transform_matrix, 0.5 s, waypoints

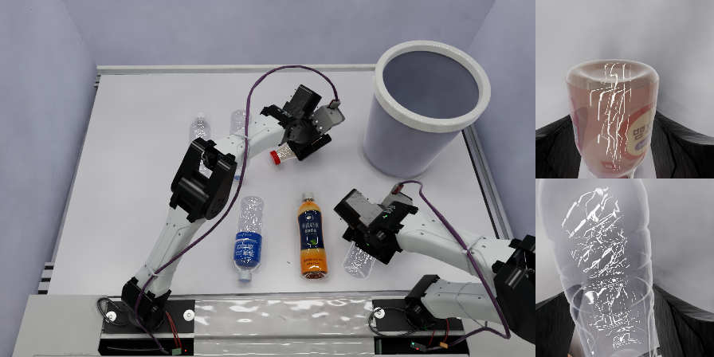R 165 -205 24, 39 -22 -89, -57 -82 -5, 65. L 456 -66 26, 39 -44 -81, -87 -47 -16, 55. Camera -169 41 945, 49 -1 -87, -1 -100 0
right matrix: 0.722 -0.570 0.392 0.165 -0.527 -0.820 -0.221 -0.205 0.448 -0.047 -0.893 0.024; gripper: 0.065
left matrix: 0.308 -0.869 0.388 0.456 -0.768 -0.467 -0.438 -0.066 0.562 -0.163 -0.811 0.026; gripper: 0.055

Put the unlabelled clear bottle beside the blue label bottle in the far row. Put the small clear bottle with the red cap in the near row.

right matrix: 0.525 -0.447 0.724 0.165 -0.697 -0.714 0.065 -0.209 0.487 -0.539 -0.687 0.109; gripper: 0.024
left matrix: 0.251 -0.845 0.473 0.459 -0.718 -0.490 -0.495 -0.065 0.650 -0.215 -0.729 0.105; gripper: 0.016
